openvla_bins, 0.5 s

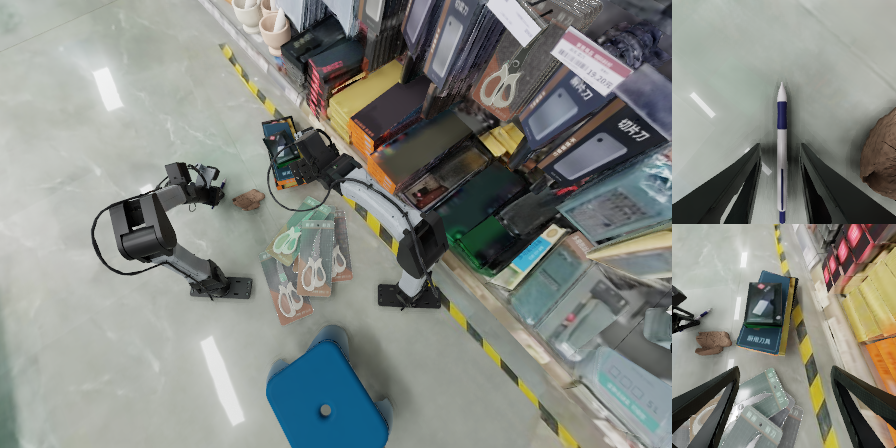R -74 -188 855, -30 -33 90, 88 -45 13, 97. L -450 -116 1067, 15 -14 98, 97 23 -11, 41. Camera 964, -3 -35 -94

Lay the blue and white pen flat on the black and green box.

169 155 104 128 128 129 255 128 128 128 128 128 128 106
